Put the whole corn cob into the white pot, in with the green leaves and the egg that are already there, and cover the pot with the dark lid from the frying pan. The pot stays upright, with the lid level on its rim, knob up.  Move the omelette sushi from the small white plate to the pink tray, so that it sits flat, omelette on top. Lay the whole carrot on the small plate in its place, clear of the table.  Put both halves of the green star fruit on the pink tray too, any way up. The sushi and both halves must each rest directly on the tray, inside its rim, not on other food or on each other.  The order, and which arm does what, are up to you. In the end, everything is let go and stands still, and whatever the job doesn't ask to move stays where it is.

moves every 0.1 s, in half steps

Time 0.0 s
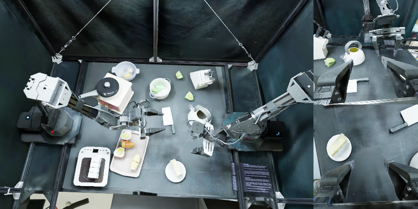C566 R551738308446584497523518596062 L520714330600506507508493401062

L501478496507502502500
L501454489516506504500
L500442477530514513500
L502442467540520520500
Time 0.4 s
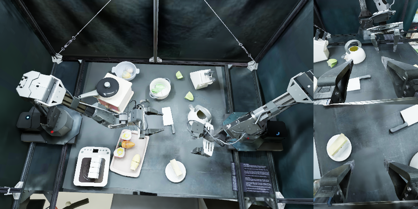C566 R551738308446584497523518596062 L519712328599515504503506400062

L499464457546526527500
L493486450548530533500
L486502448546534535500
L484510446544538536500
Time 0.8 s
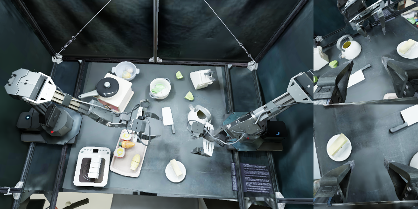C566 R551738308446584497523518596062 L517716320592539494479535409062

L477516444542542535495
L475518443540544533495
L470520442535546532500
L466524441533548533500
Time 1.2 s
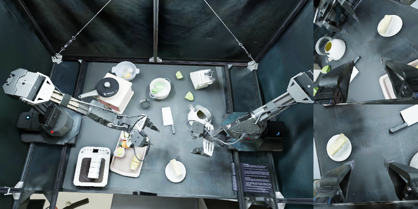C566 R551738308446584497523518596062 L511724312578560483449545427058

L461522444535552532500
L455526446535554532500
L451524449531556531500
L450520451529558532500
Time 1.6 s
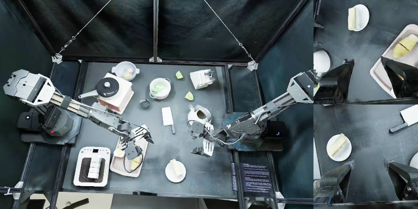C566 R551738308446584497523518596062 L499733302553581476417543464058

L450510451525560531500
L452504450522562529500
L461492446517562525500
L468484440514562523500
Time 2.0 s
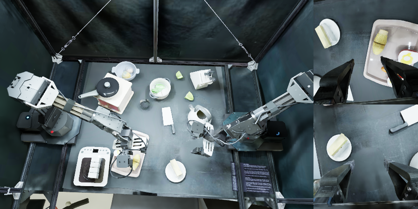C566 R551738308446584497523518596062 L489736294526593473404528504058

L471498452512550522500
L470512464509538520500
L475516484506524517500
L478514493504516514500
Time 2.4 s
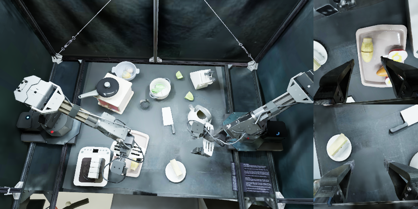C566 R551738308446584497523518596062 L482740290507597475405514527058

L490502494502508506500
L500494494
L504492493
L504492493
L506490492
L504490493
L506490492
L504490491
L506490492
L506490492
L506490492
L506488492
L506488492
L506490492
L513506495498506499500
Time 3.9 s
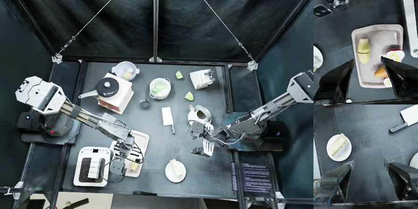C566 R551738308446584497523518596062 L480741290504597476405511528058

L518520497498510499500
L519534495497510497500
L521536493497504497500
L520538491
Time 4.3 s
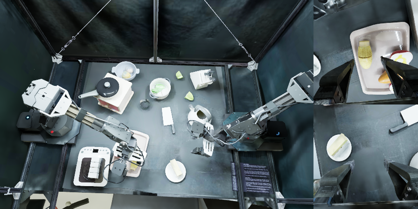C566 R551738308446584497523518596062 L482749289503597476407511534058

L513542488
L509534487
L506528490
L502514491
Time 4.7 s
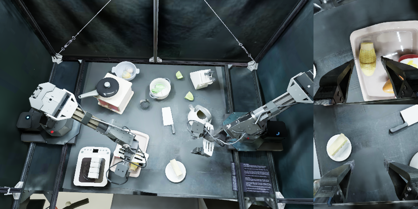C566 R551738308446584498523518596062 L483755288504597476406512533058

L500504492
L500498494
L498496494
L498496494
L500494494
L498496494
L500496494
L500494492
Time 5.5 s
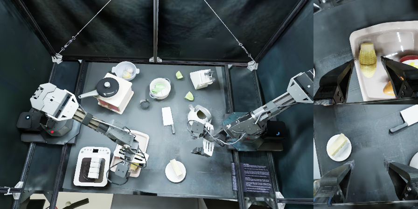C566 R551738308446584498523518596062 L483756288504597475406512533058

L498496494
L501494496
L499496496
L499496496
L501494496
L501494496
L501496496
L499494496499502498464
L499494496499502498464
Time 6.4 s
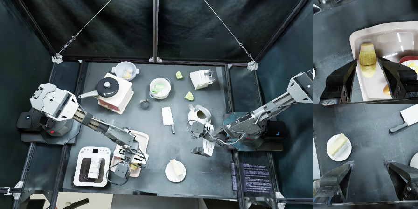C566 R551738308446584498523518596062 L483756288504597475406512533039

L501494496499502498477
L501496496500500500488
L501494498499500498489
L501494498499502498489
L501470496
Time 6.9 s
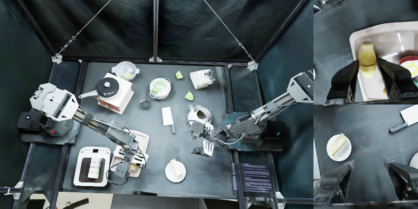C566 R551738308446584498523518596062 L483756287504597476407512534033

L501444498
L505426505498496499490
L517414510497492495490
L529418548498482494490
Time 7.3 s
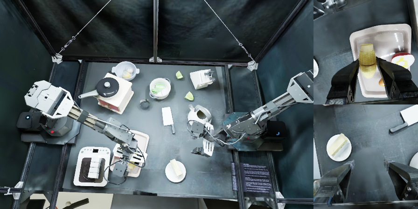C566 R551738308446584498523518596062 L482748289502597476406509532033

L541424586499472496490
L550432621499454496490
L554438637499442496490
L551442631499434496490
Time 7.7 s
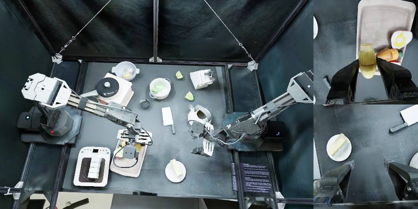C566 R551738308446584498523518596062 L488741308506597478400507505033

L549444624499428496490
L545450610499426496490
L541452603501426496490
L539452595501426496490
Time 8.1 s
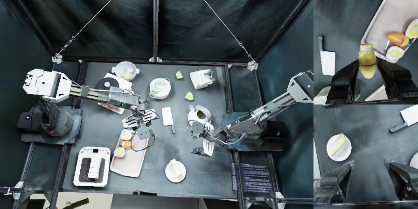C566 R551738308446584498523518596062 L494737327512598483408505460033

L536454592499428496490
L536456592499428496490
L534458592499426496490
L534464592499426498490
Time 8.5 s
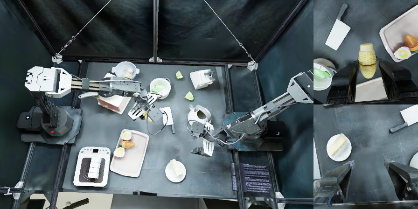C566 R551738308446584498523518596062 L499732342518598489436503423033

L535466594499426498490
L536466600499426498490
L536464608499426496490
L540462622499428496490
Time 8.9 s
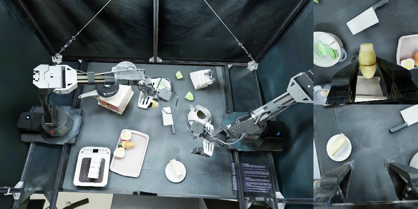C566 R551738308446584498523518596062 L503729356520598495471501404033

L542460636499428496490
L544474637499438496490
L543488633501448496490
L537512604501464496490
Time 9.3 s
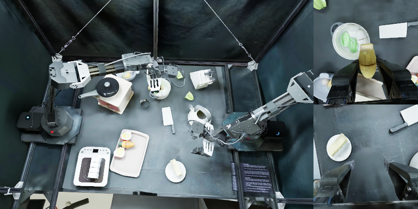C566 R551738308446584498523518596062 L510728378519598501510499401033

L531528579503474495490
L525528547503482495490
L520520530502486493490
L516502521504492493490
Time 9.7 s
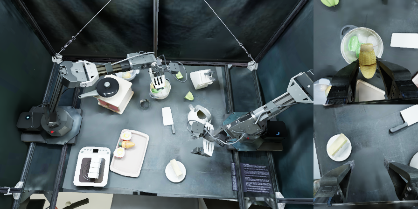C566 R551738308446584498523518596062 L513736387519598503523499403033

L509488518504496493490
L505482513503498495490
L504482514
L502484514
L502484514
L502484514
L504482514
L504482514
L504482514
L504482514
L503482512
L504482514
L503484512
L505484511
L503484510
L504484509
L503484510
L505484511
L505482511
L504484509
L503482512
L504484509
L505482511
L508494523
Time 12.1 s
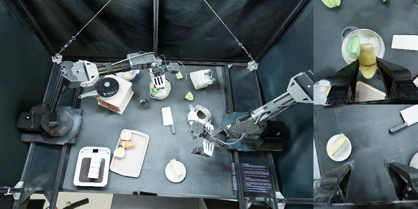C566 R551738308446584498523518596062 L514737387519598504523499403032

L511506534
L513520534
L509532529
L509536518
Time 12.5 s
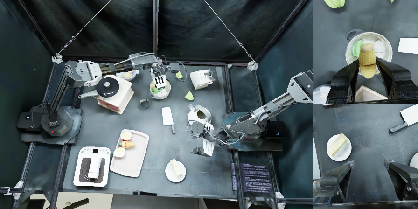C566 R551738308446584498523518596062 L515742391520598504524499403032

L505540511
L500538508
L500530508
L500514506
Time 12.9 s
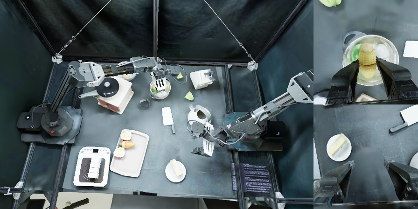C566 R551738308446584498523518596062 L516749391520598504524499403032

L498504507
L498496507
L498496507
L498494509
L500492506
L500492508
L500492506
L498492507
L498494507
L500492508
L500492508
L498494507
L500492506
L498492509
L500492506
L500492506
L500492508
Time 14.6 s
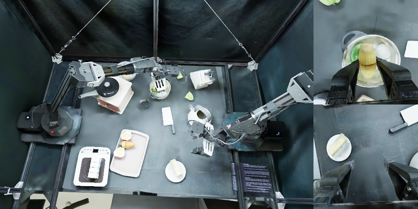C566 R551738308446584498523518596062 L516750391520598504524499403032

L500492506
L501492504
L501492504
L501494502
L502494501
L502492499
L502494499
L502494499
L500494500
L500494500
L502494499
L500494500
L502494499
R488498478501508498500 L502498499
